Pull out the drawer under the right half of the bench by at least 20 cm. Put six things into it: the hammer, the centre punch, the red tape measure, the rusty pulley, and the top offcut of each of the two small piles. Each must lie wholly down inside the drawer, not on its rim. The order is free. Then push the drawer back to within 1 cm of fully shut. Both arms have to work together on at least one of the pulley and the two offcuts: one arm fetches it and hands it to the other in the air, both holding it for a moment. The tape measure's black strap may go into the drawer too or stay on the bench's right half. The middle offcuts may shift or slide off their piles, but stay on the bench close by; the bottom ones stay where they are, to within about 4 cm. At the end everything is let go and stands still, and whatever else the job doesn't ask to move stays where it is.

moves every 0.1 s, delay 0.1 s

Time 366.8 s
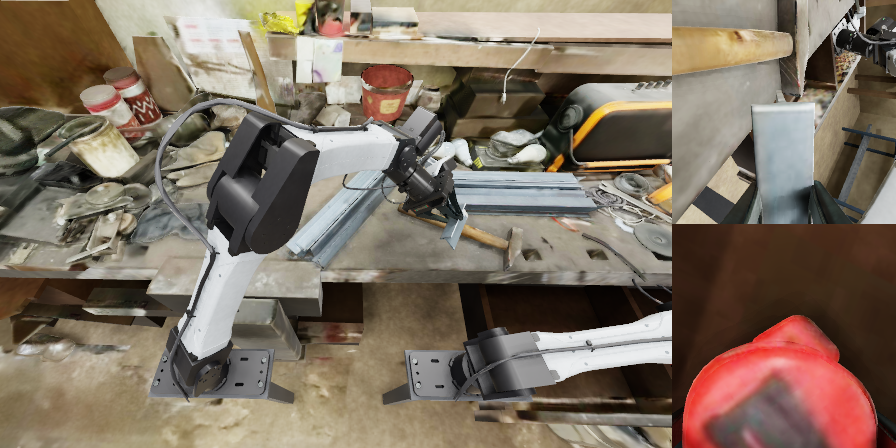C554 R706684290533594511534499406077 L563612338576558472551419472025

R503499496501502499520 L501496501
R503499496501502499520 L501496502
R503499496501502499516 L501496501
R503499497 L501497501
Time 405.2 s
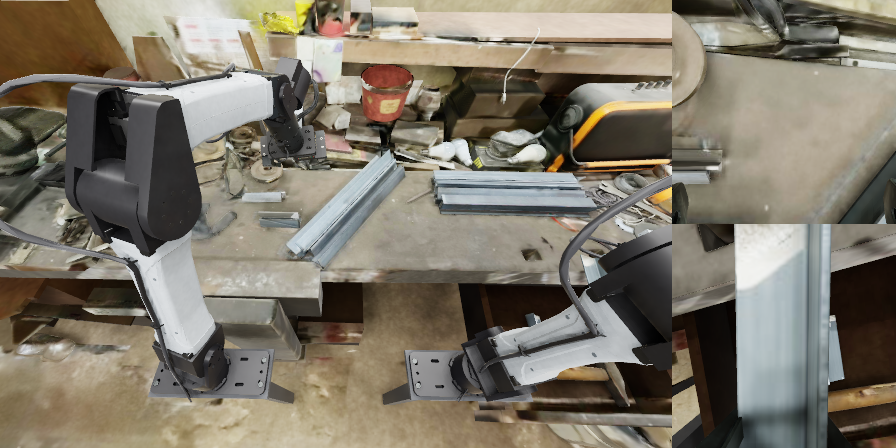C554 R628625297500593536597508478030 L472611385500589545599493513097

R541549473496484492490 L445532529503482510500
R532561481496487495490 L455535522500484507500
R519572492497490497490 L467527515500487505500
R511577498498494498490 L475516513502489504500
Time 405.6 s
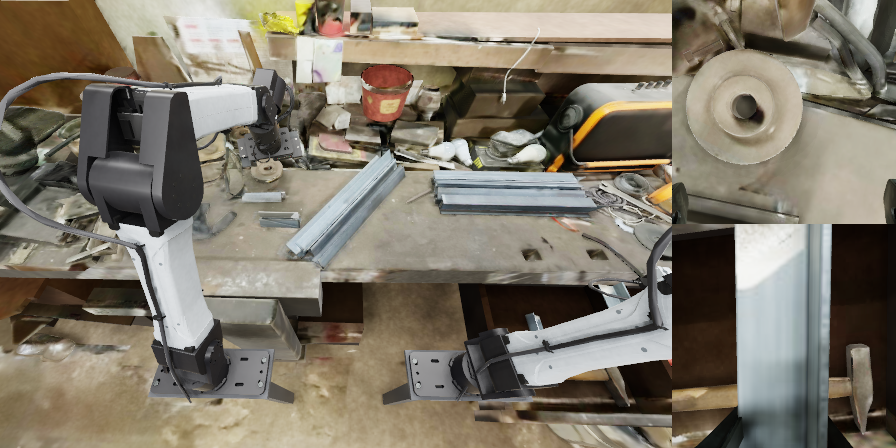C554 R641641289505594533599499488030 L456622393488589544596499528097

R503580502499496500490 L484506510503492503500
R501579503 L490502507502495503500
R500571503 L493501504501496503500
R498564503 L494500502501496503500
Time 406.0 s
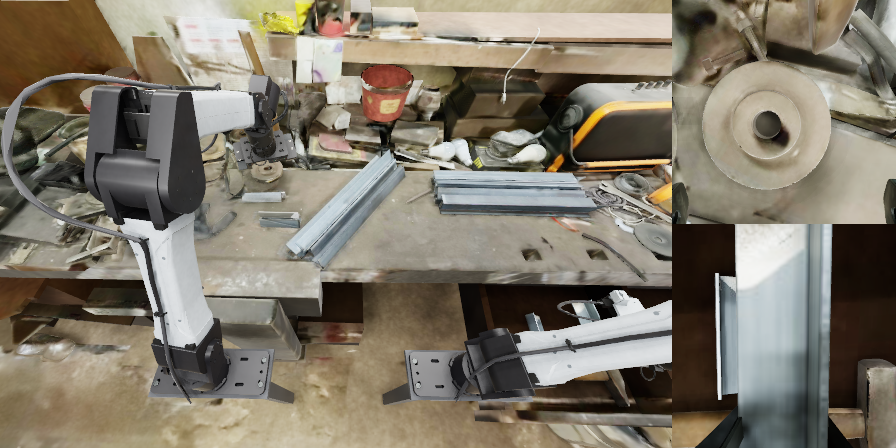C554 R643666289504594533600499491030 L454623395486588545595499531097

R496552503 L494500502501496503500
R494545503 L494500502501496503500
R492535503 L496500502500497502500
R492529503 L497500501
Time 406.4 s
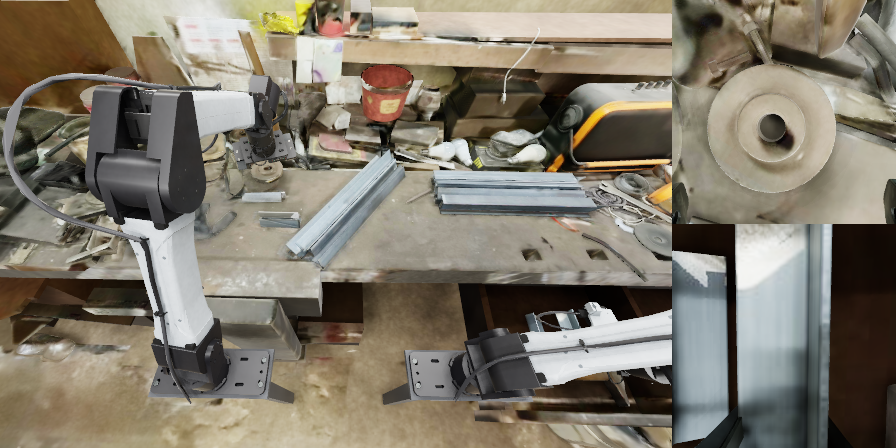C554 R644681289506594533600497491030 L453623395483588545594501534097

R492519503500499503490
R490513503500499504490 L499501498
R488509503500499505522 L500501498
R486509503499499506522 L500501498
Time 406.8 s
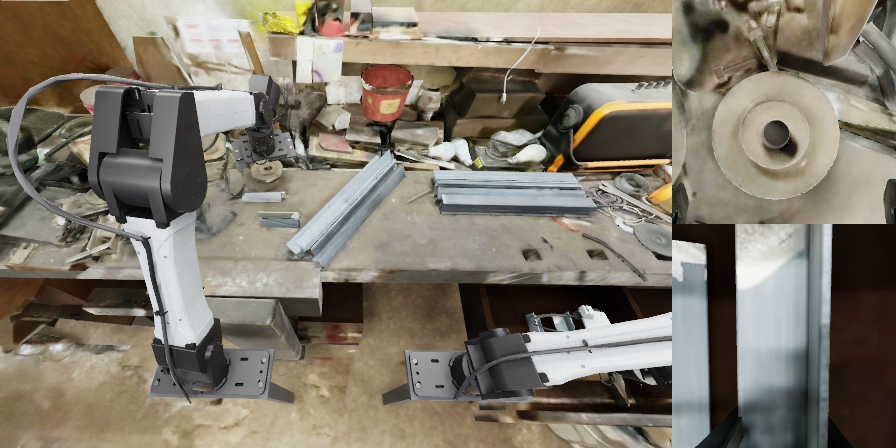C554 R646683289508594533599494491033 L452623396482587545594501535097

R485509503499500507519 L500501498
R483509503499500507500 L500501498
R483509502499500507500
R485507500499500507500
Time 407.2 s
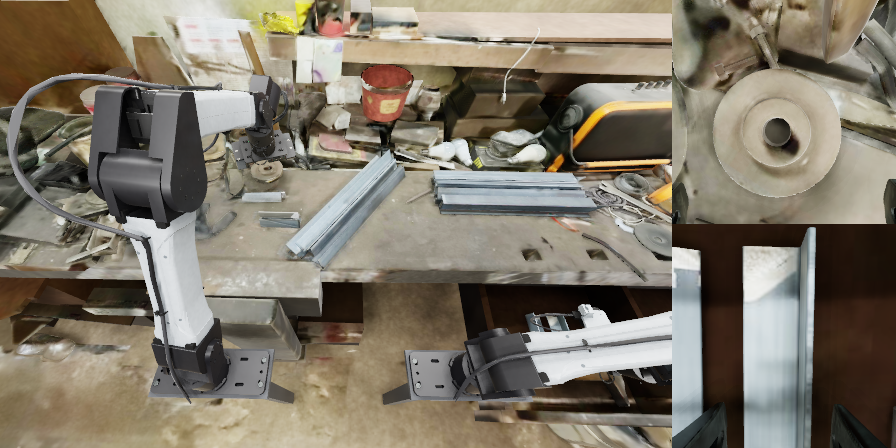C554 R645684291508594533600495492051 L452623395482588545594501535097

R488505499499501505500
R493502499500501503500
R494502499
R494502499
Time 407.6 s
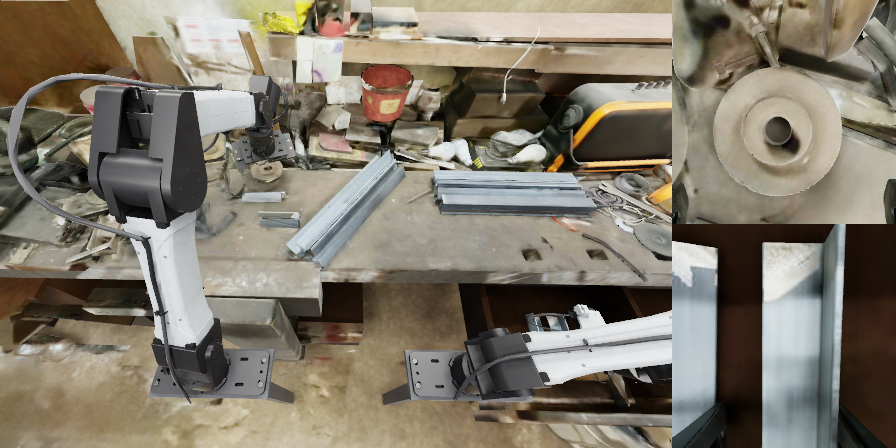C554 R644684290505594533600497492051 L452623395482588545594501535097

R495502499
R495501499
R495501499
R497501499
hold
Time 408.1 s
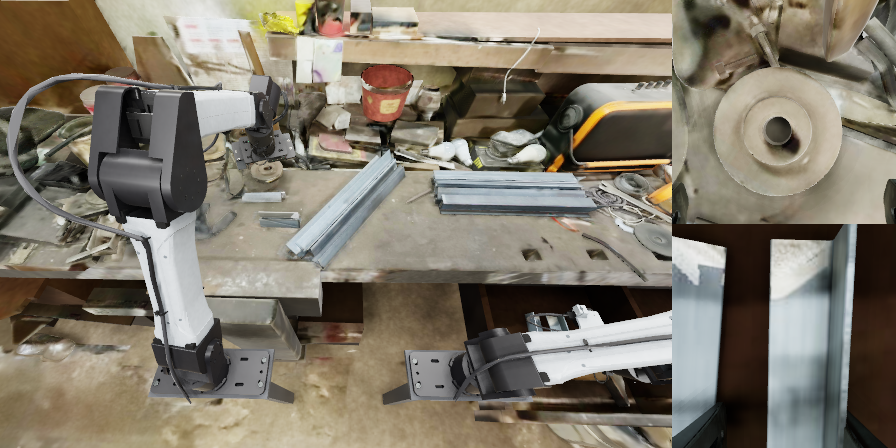C554 R642685290504594533600499492051 L452623395482588545594501535097

hold
hold
R501490500
R500480500
R501462500 L501505501501496500500
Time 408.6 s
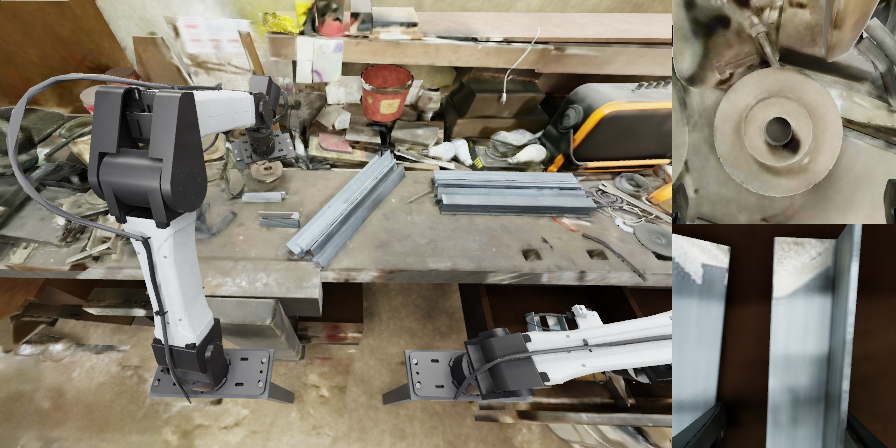C554 R641685290502594533600501492051 L452623395482588545594501535097

R505444500 L500510501501492500500
R512424501500500496500 L499517502500486500500
R513415501500500495500 L498524504500482501500
R504413504 L497525505501483501500
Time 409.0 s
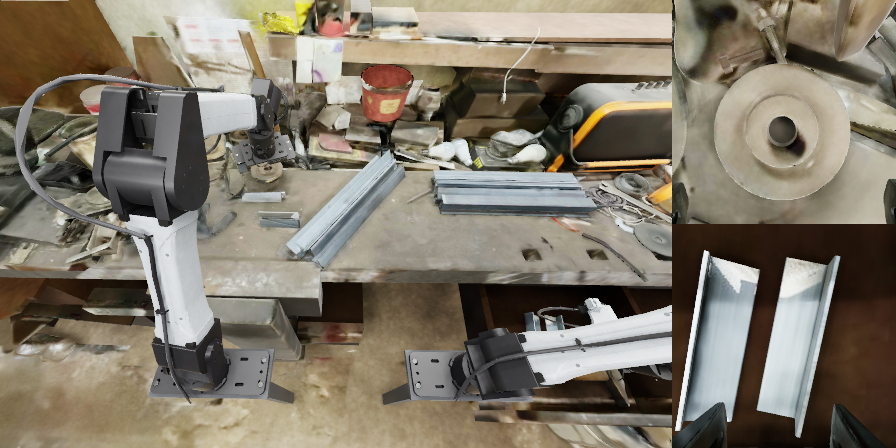C554 R641667290502594533600501492051 L451628396479588542590501544097

R497415506500502499500 L499522504502487502500
R485420517500506499500 L499517504503492502500
R476424526500509499500 L498514506503495502500
R465432535500512499493 L499511504502497502500
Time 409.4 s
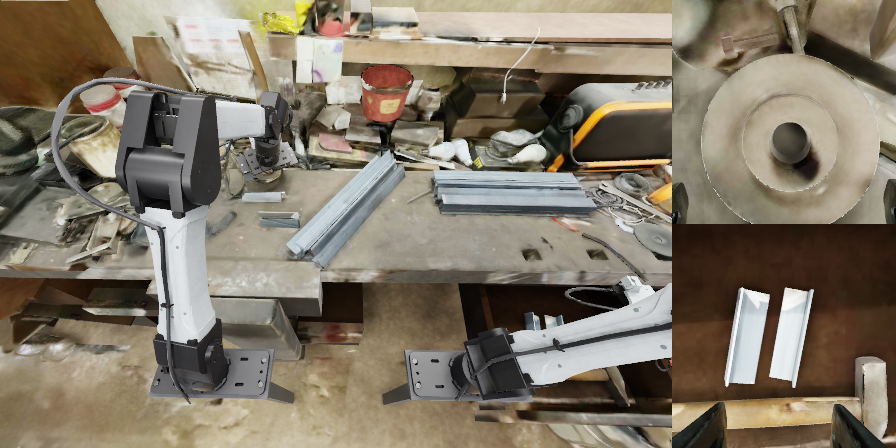C554 R638643294505594533599499488051 L451634397475588540586500552097

R458440537500515500493 L499509501501498502500
R454448538500518501493 L499506500501498502500
R455452538500521500500 L499504500501498502500
R454458540500524499500 L499504499
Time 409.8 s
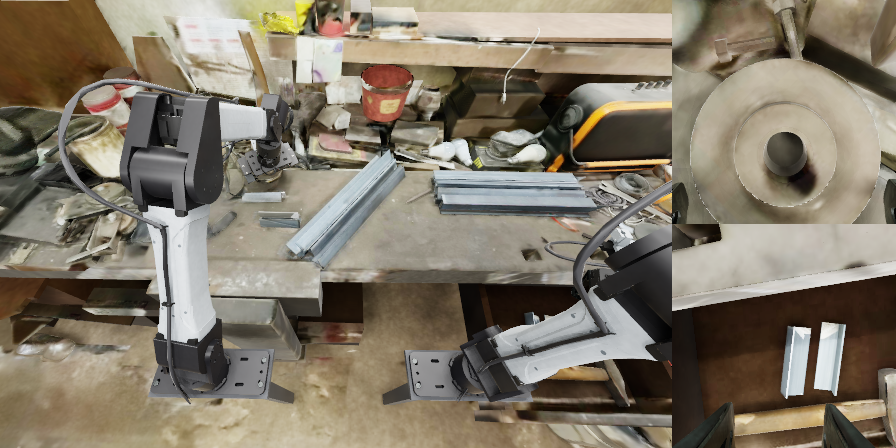C554 R622627308507595532598500479042 L451635397475588540585500553097

R454464541500526499500 L499504498
R452472542500528499500 L497506501
R454477542500530498500 L496507504
R454484542501531497500 L495508507
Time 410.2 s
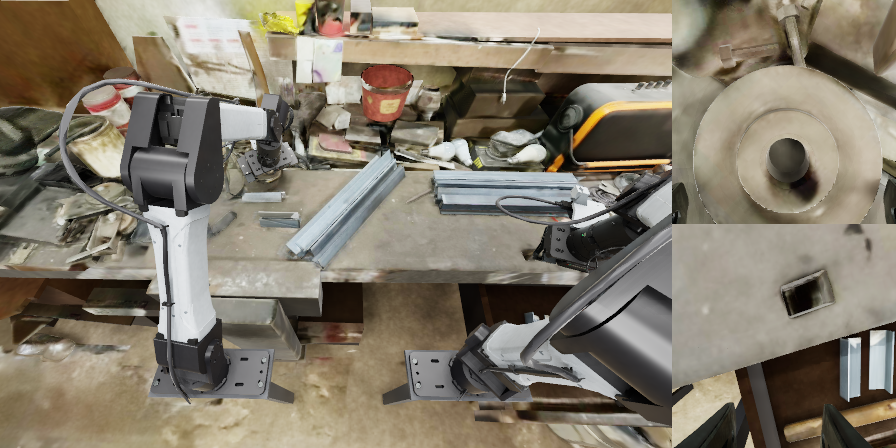C554 R601619323509596527594501465042 L450636398473588540584501554097

R456486544502533496500 L493505510
R459486547504534495500 L494500513
R461486552505534494500 L493498513
R461486555507534494500 L493498509
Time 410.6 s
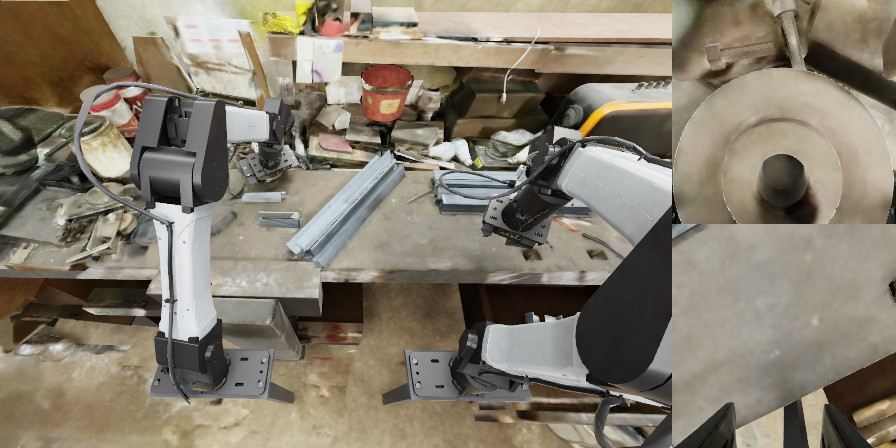C554 R581620335513598518585499447042 L450638400473588540584501554097

R459486556508534494500 L495497506
R458486557509533495500 L497497504
R457487558509531495500 L498497503
R464492557508526496500 L498497503500501500471
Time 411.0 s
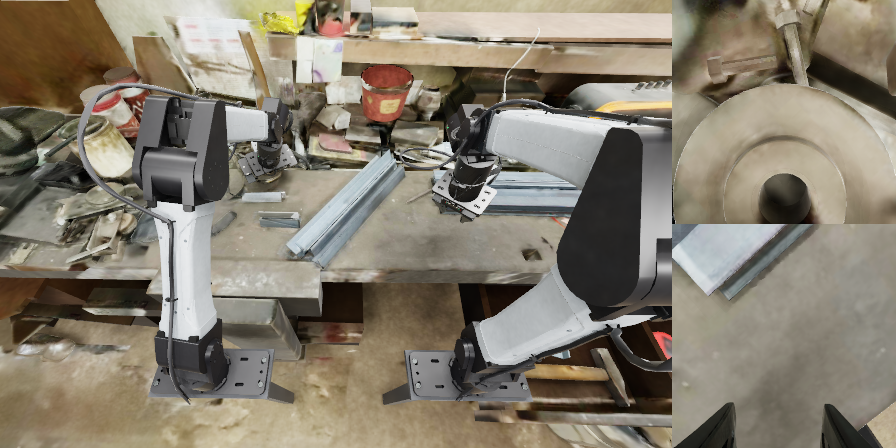C554 R563621352519597513569496428042 L449638401473588540584501554097

R470496555508521496500 L498497503500501500471
R481499548507516496500 L498497503500501500476
R487500544507511496500 L498497503500501500476
R492497536507507497500 L498497503501501500476
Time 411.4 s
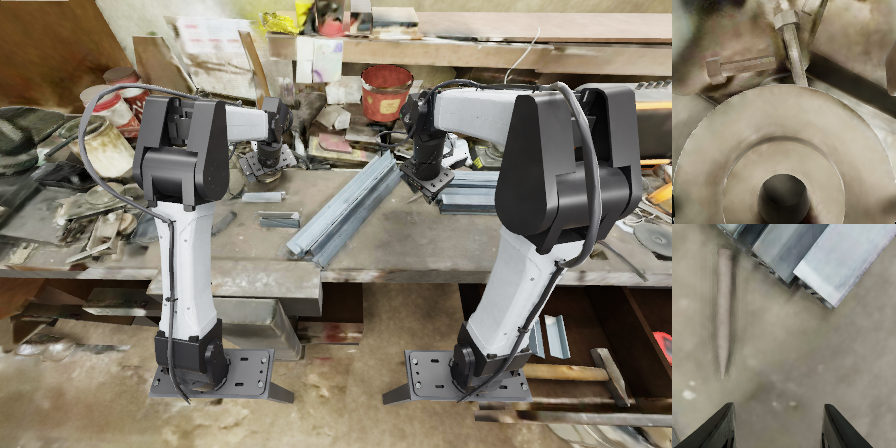C554 R552625366522597510557495418042 L449638401473588539584502554093

R495495530507504497500 L498497503
R499491521507502497500 L498497503
R500489516507501497500 L498497502
R501487513507501496500 L498497502
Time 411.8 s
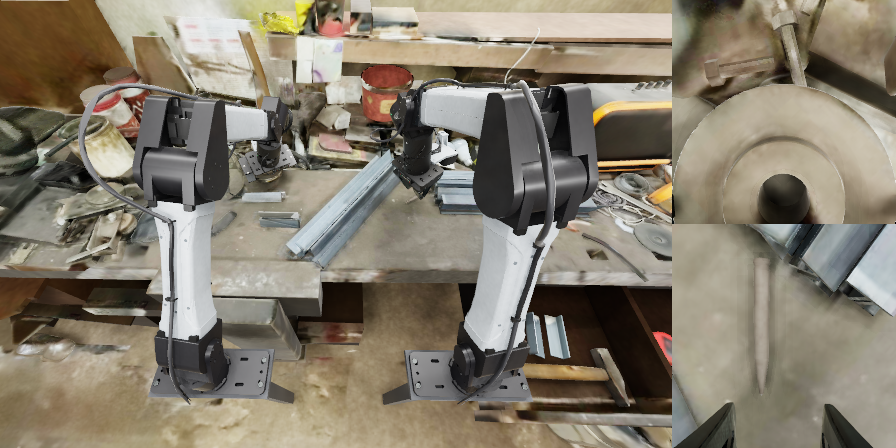C554 R551627370523597510555496416042 L449638401474588539585502553093

R501487513507500496500 L499497502
R501487513507500497500 L499498502
R501487514507500497500 L499498502
R501489512506500498500 L499498502
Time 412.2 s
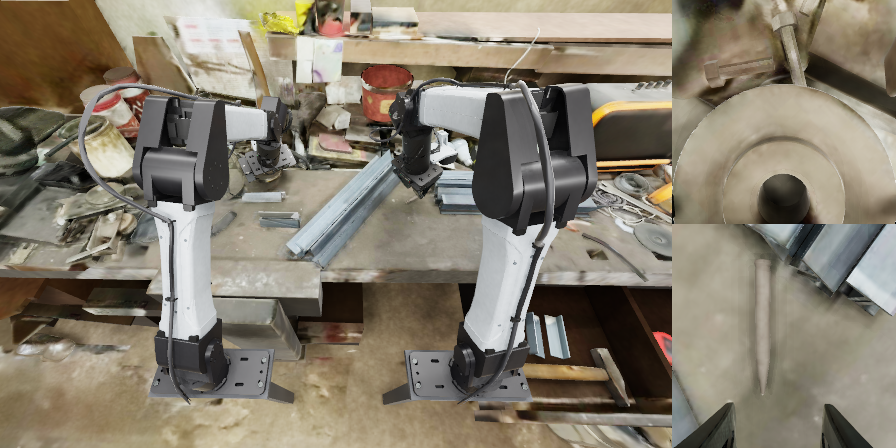C554 R551625371524596511554496416042 L449638401474588539585502553093

R501492509505500498500 L500498501
R501495506503500499500 L500498501
R500496504 L501498501
R500497503 L501498500
